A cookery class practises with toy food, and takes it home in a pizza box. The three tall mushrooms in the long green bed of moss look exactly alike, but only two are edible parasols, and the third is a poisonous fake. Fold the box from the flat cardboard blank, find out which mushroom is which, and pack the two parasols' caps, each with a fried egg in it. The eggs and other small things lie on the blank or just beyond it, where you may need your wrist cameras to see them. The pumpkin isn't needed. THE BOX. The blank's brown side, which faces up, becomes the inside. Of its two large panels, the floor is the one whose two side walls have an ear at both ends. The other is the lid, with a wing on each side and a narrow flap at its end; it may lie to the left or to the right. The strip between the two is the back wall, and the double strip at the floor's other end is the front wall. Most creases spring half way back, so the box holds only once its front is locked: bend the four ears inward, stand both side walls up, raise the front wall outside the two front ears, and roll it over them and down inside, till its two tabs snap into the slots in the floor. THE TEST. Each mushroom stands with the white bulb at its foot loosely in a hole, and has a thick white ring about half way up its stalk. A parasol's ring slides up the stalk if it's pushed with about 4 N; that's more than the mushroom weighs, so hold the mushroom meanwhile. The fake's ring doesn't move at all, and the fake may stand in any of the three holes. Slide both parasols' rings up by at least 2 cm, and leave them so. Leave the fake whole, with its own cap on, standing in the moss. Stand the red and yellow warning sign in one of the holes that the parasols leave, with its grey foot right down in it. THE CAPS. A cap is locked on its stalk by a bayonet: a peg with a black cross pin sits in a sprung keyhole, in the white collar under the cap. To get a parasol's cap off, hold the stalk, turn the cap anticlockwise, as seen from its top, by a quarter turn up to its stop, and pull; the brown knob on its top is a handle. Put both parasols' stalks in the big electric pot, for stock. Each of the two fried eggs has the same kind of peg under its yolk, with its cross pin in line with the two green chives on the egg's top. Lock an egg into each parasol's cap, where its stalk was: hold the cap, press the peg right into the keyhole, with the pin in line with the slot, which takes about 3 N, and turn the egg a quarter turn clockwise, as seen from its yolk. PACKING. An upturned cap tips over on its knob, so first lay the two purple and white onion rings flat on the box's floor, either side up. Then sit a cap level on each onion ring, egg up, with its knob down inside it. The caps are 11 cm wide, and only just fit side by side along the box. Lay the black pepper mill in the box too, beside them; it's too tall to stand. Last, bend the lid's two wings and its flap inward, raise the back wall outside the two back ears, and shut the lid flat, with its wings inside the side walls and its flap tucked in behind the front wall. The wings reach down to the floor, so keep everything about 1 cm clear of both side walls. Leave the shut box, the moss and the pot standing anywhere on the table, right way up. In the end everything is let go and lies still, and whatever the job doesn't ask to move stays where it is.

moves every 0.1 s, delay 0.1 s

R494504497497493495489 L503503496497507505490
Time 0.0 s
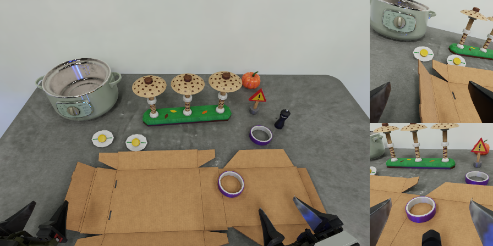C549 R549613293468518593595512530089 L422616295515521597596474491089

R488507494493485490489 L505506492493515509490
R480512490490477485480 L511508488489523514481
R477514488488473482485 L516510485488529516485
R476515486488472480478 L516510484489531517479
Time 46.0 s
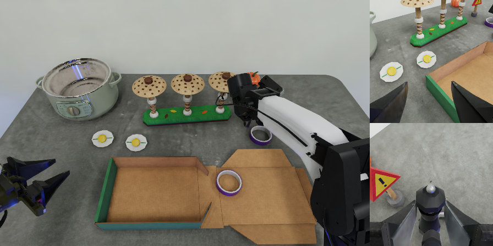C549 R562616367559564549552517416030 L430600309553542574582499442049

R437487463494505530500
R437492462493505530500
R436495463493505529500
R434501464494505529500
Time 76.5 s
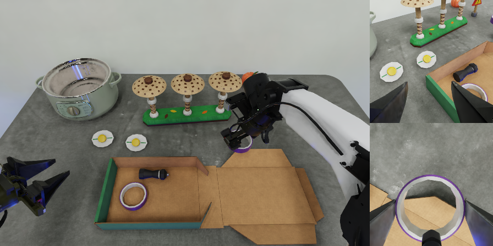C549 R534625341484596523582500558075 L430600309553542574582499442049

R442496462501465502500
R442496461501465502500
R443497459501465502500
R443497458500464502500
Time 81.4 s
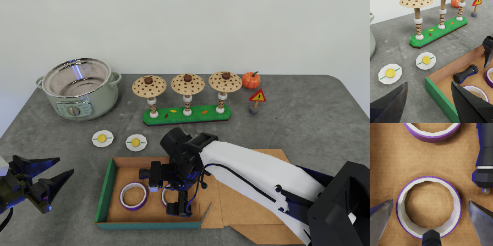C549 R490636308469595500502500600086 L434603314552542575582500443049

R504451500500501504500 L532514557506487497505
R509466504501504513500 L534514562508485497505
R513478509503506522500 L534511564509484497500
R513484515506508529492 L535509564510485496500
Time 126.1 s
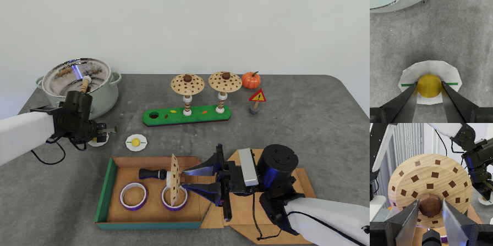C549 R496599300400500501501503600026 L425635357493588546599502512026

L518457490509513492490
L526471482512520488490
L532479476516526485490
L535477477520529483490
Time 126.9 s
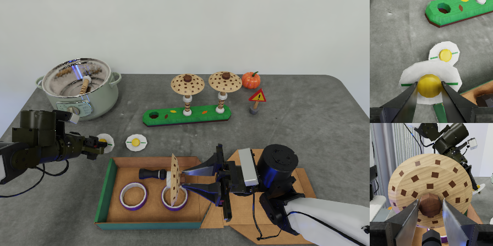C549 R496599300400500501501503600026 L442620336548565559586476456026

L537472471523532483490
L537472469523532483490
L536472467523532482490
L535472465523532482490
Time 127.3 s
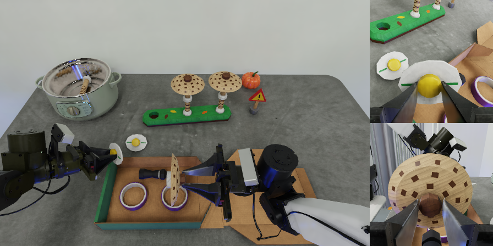C549 R496599300400500501501503600026 L452616326575544549563474427026

L534472464523531482490
L534473462523531483490
L531475464521529484490
L527477466520527485490
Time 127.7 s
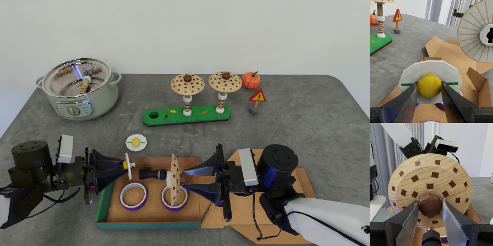C549 R496599300400500501501503600026 L465611313596515522524485404026

L520480472516522488490
L515481477513517491490
L508486485508510495490
L503490490505506497490
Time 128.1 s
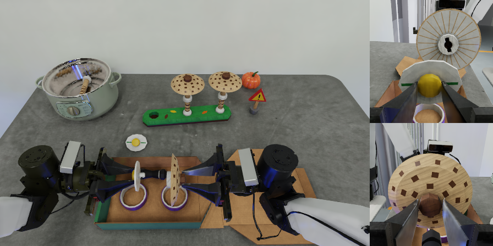C549 R496599300400500501501503600026 L471607307600503506506496400026

L501493494503504499490
L501494494503504499490
L501494495502503499490
L501494495503503499490
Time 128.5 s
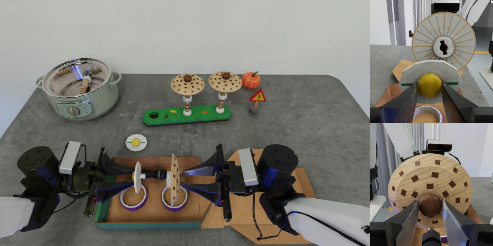C549 R496599300400500501501503600026 L471607306600501504504497400026

L501494495503503499490
L501495495502503500490
L501495495502503500490
L501495495502503499490
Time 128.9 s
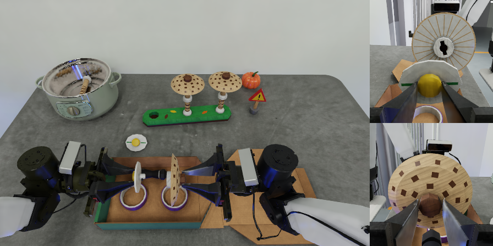C549 R496599300400500501501503600026 L471607306600502504504496400026

L501494495503503499490
L501494495504503499490
L501494494503503499490
L501494495503503499490
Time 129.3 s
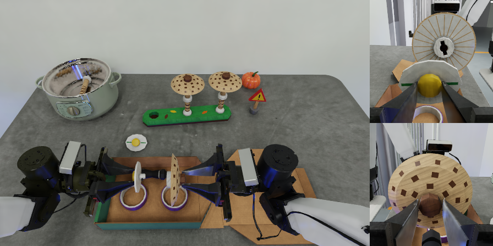C549 R496599300400500501501503600026 L471607306600501504504497400026

L501494495502503500490
L501495495502503500490
L501495495502503499490
L501495495503503499490
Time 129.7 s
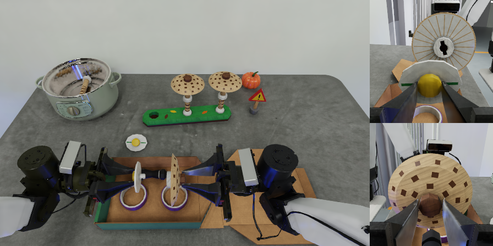C549 R496599300400500501501503600026 L471607306600502504504496400026

L501494495503503499490
R500500501488500500490 L514485487502503501490
R500501501477499500490 L527475480501503502490
R500502501462499500490 L531479482501503502490
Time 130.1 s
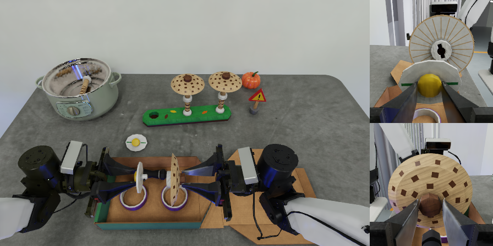C549 R496599300400500501501510599026 L474604304600502503503496400026

R500502501452499499490 L527488490501503501490
R500502500447498499490 L515494496
R501502500445498499490 L506493497503502499490
R501502500446498500490 L501494497503501499490
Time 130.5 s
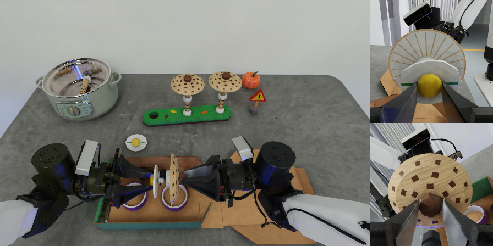C549 R496599301400501500501562578026 L482601301600505501501495400026

R500502500448498500490 L501493497503502499490
R500501500460499500490 L501493496503502498490
R501499500470499500490 L501493496503502498490
R501499499484499500490 L501493496503502499490
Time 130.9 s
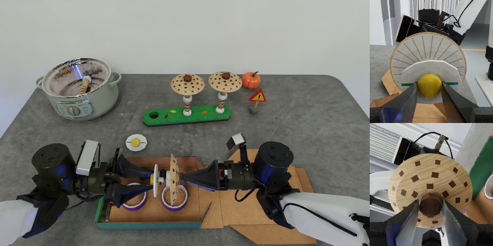C549 R496600302400501499501596527026 L482601301600504502502495400026

R501499499493499500490 L501493496503502499490
L501493496503502499490
L501493496503502499490
L501493496503503498490
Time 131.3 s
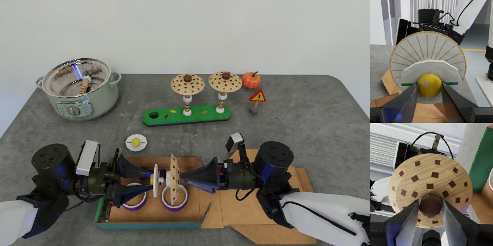C549 R496600302400501498501598520026 L482602301600505502502495400026

L501493496503503498490
L501492495504503498490
L501491495503503499490
L501492495503503499490
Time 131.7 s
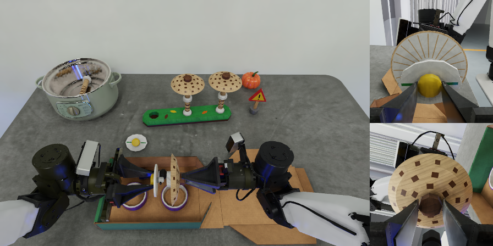C549 R496600302400501498500598520026 L482602301600505502502495400026

L501493495503503499490
L501493495503503498490
L501493495503503498490
L501492495503503499490
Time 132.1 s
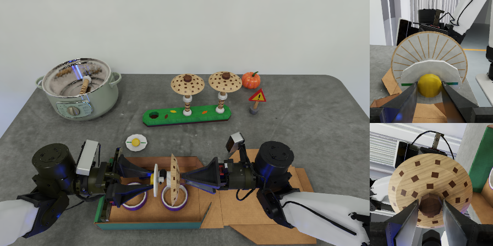C549 R496600302400501498500598520026 L482601302600505502502495400026

L501493494503503499490
L501493495503503499490
L501493495503503498490
L501493495503503498490
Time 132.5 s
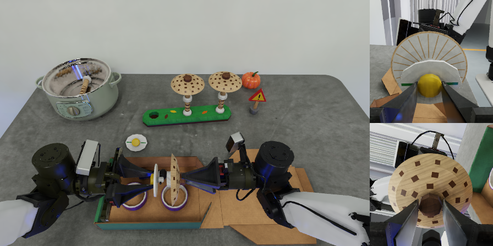C549 R496600302400501498500598521026 L482601302600505502502495400026

L501492495503503498490
L501493495503503499490
L501493495503503499490
L501493494502503499490
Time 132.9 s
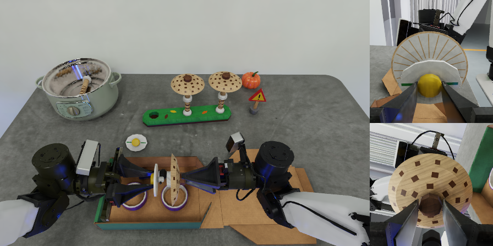C549 R496600302400501498500598521026 L482602302600505502502495400026

L501492495503503498490
L501492495503503498490
L501492495503503499490
L501493494503503499490
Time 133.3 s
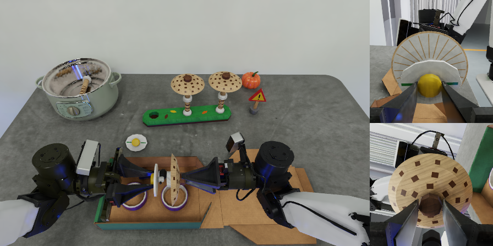C549 R496600302400501498500598521026 L482601302600505502502495400026

L501493495503503499490
L501493495503503498490
L501493495503503498490
L501492495503503498490
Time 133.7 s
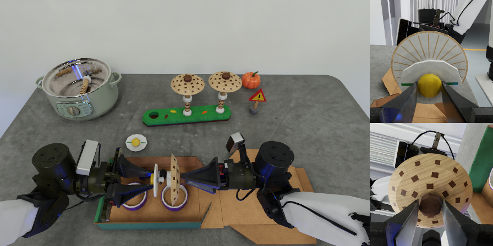C549 R496600302400501498500598521026 L482601302600505502502496400026

L501493494503503499490
L501493494503503499490
L501493495502503499490
L501493495503503499490
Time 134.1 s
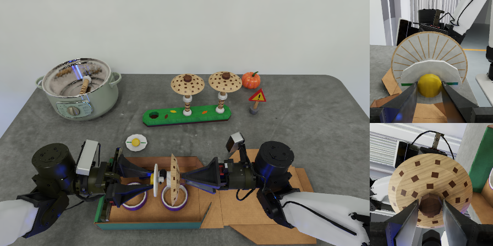C549 R496600302400501498500598521026 L482601302600505502502495400026

L501493495503503498490
L501492495503503498490
L501492495503503498490
L501493494503503499490
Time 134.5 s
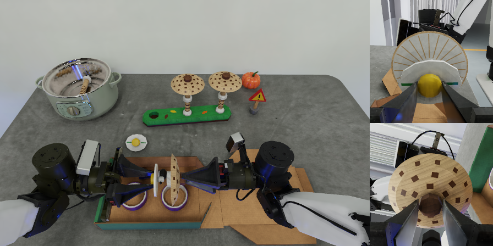C549 R496600302400501498500598521026 L482601302600504502502496400026

L501493494503503499490
L506496496502502499490
L511498499
L516497500502501499490
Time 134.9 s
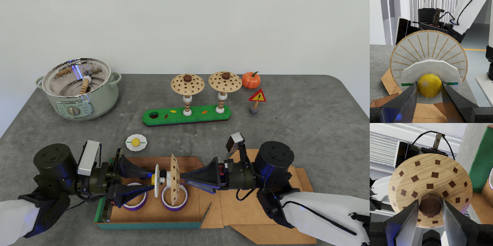C549 R496600302400501498500598521026 L484603302600505502502495400026

L517494499503501499490
R497500498 L521493497503501499490
R495499496 L525493494503502499490
R492498493501497501490 L528492492503504498490
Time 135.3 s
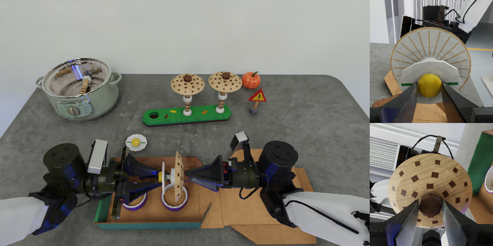C549 R499600305400501503502598520026 L487604305600506506507495400026

R489498490501495501490 L531492488502506498490
R486497485502492501490 L527491483502507498490
R484496481502489501490 L524490479503509498490
R482496477497487501490 L522490476508511498490
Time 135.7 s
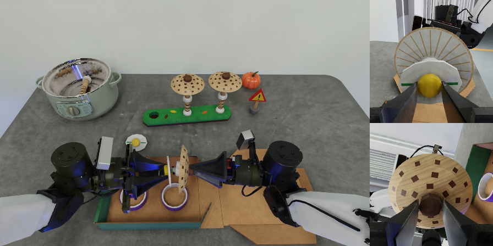C549 R501601308400501510503598519026 L489604308599506512513495401026

R482496476492487501490 L522490474513513498490
R482496476483487502490 L522490474522513499490
R482497476476486502490 L522490474529513499490
R482497476471486502490 L522490474534513500490
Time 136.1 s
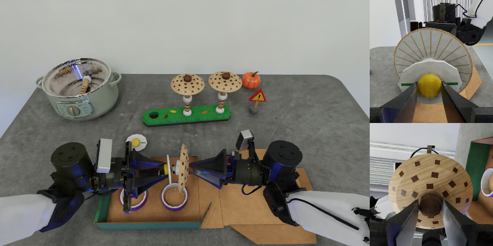C549 R501601309401501510501600499026 L489604309599506513512514402026

R482497475469485502490 L522491473536514500490
R482497474468485503490 L522491473536514500490
R500500500500500500490 L500500500500500500490
R500500500500500500490 L500500500500500500490
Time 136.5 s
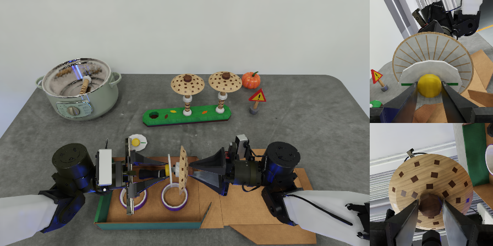C549 R501602309400501508498596472026 L489604309599506513510540409026

R498496495 L502502493497501500490
R498495495 L502500492
R498495497 L502499494
R498496498 L502500496
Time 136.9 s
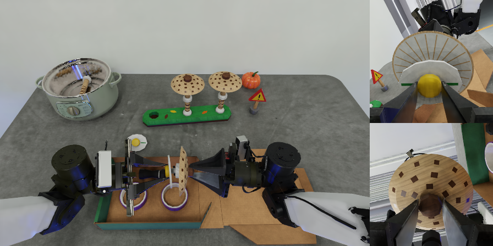C549 R501602308400502508499596472026 L489604308599506514510538408026

R498496498 L502500495
R498496498 L496500496
R498496498 L490500497
R499496499 L491499496495503499490
R501497500 L495498495490505498490
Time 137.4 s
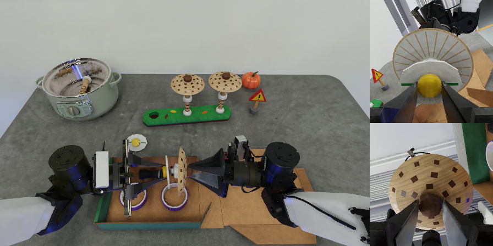C549 R500600308400500507499597475026 L486605309599507515512536407026

R501501500509499500490 L500491491483509495490
R501501499518497499490 L501488491476511494490
R501500499527496499490 L502488491477511494490
R501501498531495498490 L502488491480510495490
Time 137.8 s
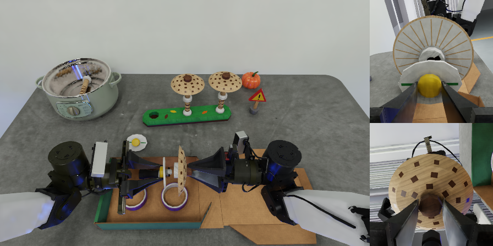C549 R500598307400499503499600496026 L486605308600505505504509400026

R501502499528496498490 L501489493490507496490
R502503499523497499490 L501490494497504497490
R502503500513499499490 L500492495501503498490
R502504501505500499490 L500493495502503499490
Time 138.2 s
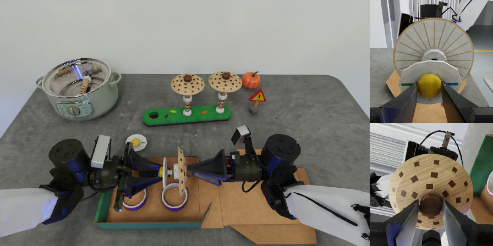C549 R500598306400500498500597524026 L487604307600503501501498400026

R501504502 L501494495503503499490
R501504501 L501493495502503499490
R501504501 L501493495503503498490
R501504502 L501493495503503498490
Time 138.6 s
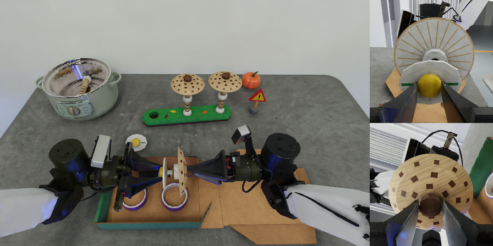C549 R500598306400501497500596528026 L487604307600503501501497400026

R501504502 L501492495503503499490
R501504501 L501493495503503499490
R501504501 L501493495502503499490
R501504502 L501493495503503498490
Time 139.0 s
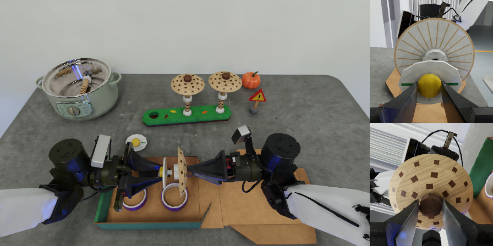C549 R500598306400501497500596528026 L487604307600503501501497400026

R501504502 L501493495503503498490
R501504501 L501492495503503499490
R501504501 L500493494503503499490
R501504502 L500493496502503499490
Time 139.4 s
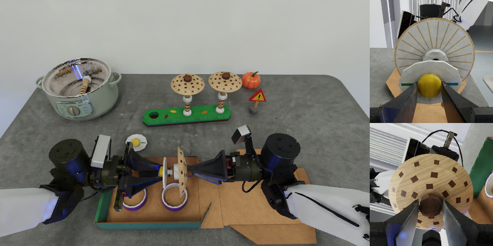C549 R500598306400501497500596528026 L487604307600503501501497400026

R501504502 L499494499502502499490
R501504501 L498494501
R501504501 L499494499502502499490
R501504502 L500494497503502499490
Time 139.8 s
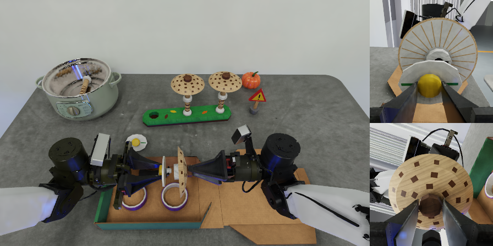C549 R500598306400501497500596528026 L486604308600503502502496400026

R501504502 L501494495503503499490
R501504501 L501494495503503499490
R501504501 L501494495503503499490
R501504502 L501493495503503499490
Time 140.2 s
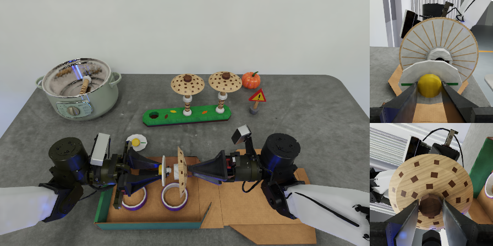C549 R500598306400501497500596528026 L486604308600503502502497400026

R501504502 L501493495503503499490
R501504502 L501493495503503498490
R501504501 L501492496503503498490
R501504501 L501492495503503498490
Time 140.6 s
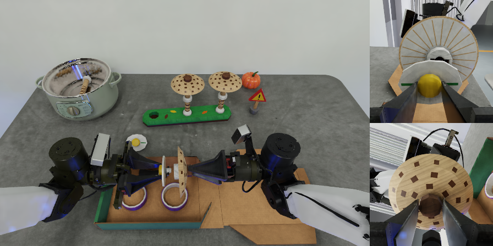C549 R500598306400500497500596528026 L486604309600503502502497400026

R501504501 L501493495502503499490
R501504502 L501493495503503499490
R501504502 L501493495502503499490
R501503502 L501492495503503499490
